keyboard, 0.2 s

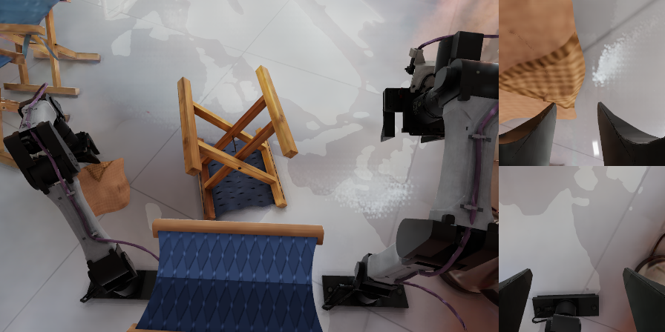R 339 534 437, 4 87 49, 100 -1 -6, 87. L -539 818 592, 2 100 -1, -34 1 94, 39. Camera 854, -2 83 56, 100 2 0

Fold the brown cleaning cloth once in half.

L> a1 f2 s1
